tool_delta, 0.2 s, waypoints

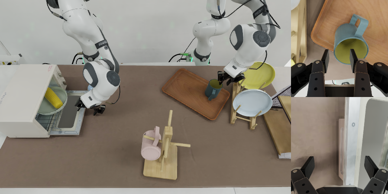R -314 840 508, -54 84 0, -84 -54 -1, 88. L 462 737 649, 0 98 19, -99 -2 10, 40. Camera 881, 2 81 59, 100 -2 0

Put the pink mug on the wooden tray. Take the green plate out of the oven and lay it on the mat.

R500500500500500500499 L514544485499499492500
